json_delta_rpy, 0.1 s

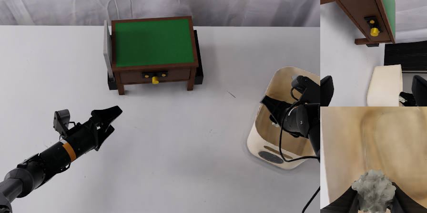R 368 -296 160, 40 -4 -91, -55 -81 -21, 32. L 358 137 159, 69 -66 -29, 10 -31 95, 90. Camera -9 8 972, 45 1 -89, 2 -100 0

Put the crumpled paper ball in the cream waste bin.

{"right": {"position": {"x": 0.0, "y": 0.1, "z": -2.8}, "grip": 0.00}, "left": {"grip": 0.91}}
